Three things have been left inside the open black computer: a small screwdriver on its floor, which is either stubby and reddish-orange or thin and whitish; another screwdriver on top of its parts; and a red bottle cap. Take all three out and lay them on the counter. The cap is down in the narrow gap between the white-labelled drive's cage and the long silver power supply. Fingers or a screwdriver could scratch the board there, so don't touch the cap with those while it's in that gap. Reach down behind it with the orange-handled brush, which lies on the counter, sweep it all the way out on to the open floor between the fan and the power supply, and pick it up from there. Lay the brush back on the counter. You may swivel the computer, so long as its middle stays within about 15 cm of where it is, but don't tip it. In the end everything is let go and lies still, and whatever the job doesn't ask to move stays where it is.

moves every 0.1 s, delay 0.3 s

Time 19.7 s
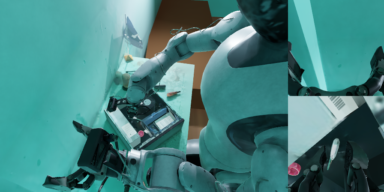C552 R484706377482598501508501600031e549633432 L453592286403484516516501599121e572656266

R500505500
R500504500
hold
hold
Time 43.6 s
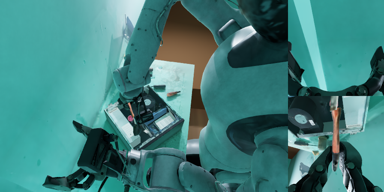C552 R486658361491596527409503458012e523552401 L453592286403484516516501599121e572656266

R505507477496501498490
R506509470494502497490
R509511463492503497490
R505507476495502498490e493514496
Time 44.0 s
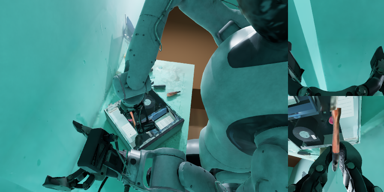C552 R488660350495598519408503461012e521556398 L453592286403484516516501599121e572656266

R506509478495501498490e493517497
R507514471493502498490
R509516465492503497490
R506510477495502498490
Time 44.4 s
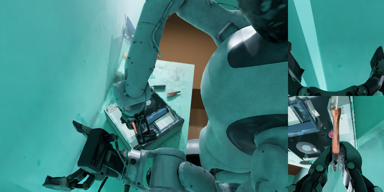C552 R491664339499599511407503464012e518561395 L453592286403484516516501599121e572656266

R506511479495502498490
R507516473493502498490
R509520467493502497490
R506512479496502498490e495520495
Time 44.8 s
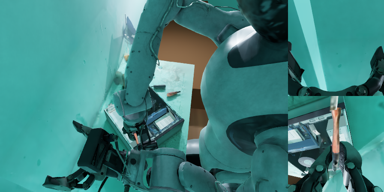C552 R493669329502600502406502467012e516567392 L453592286403484516516501599121e572656266

R506513479495502498490e495521497
R506519474492503498490
R509523471492503498490
R507515481496502498490
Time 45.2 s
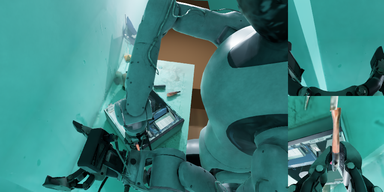C552 R495675319504600494405502470012e514574389 L453592286403484516516501599121e572656266

R506517483496501498490
R505523478493502498490
R508529476492503497490e499533495
R506518485496502498490e500524498
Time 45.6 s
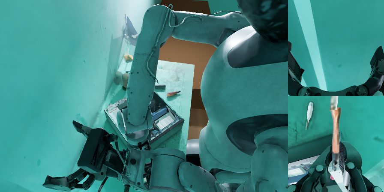C552 R497682310506599485404502473012e513582386 L453592286403484516516501599121e572656266

R506520486495503498490
R503526483493503499490
R507531484493503498490
R505521490496502498490
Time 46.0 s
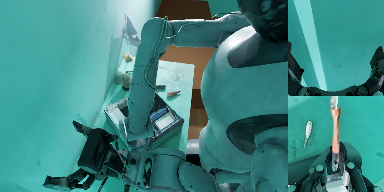C552 R499690303507597476403501476012e513591385 L453592286403484516516501599121e572656266

R503518494497501499490e503521501
R501518494496502499490e504522503
R504518495496502498490
R501514496497502499490
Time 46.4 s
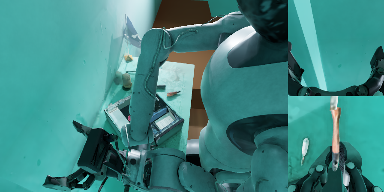C552 R500700298508595469402501478012e514599384 L453592286403484516516501599121e572656266

R500511498
R500509498498501500490
R501505498
R501505499
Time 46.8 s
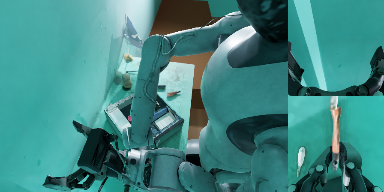C552 R501706297509593465402502480012e515605384 L453592286403484516516501599121e572656266

R500506500
R500507500
R501507499e503510501
R500506499499500499490e503511502
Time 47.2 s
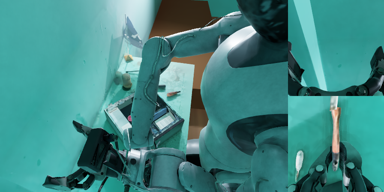C552 R501708296508593463402501481012e515607384 L453592286403484516516501599121e572656266

R501503498499501499520
R499501500500501500520
R500500499500500500517
hold
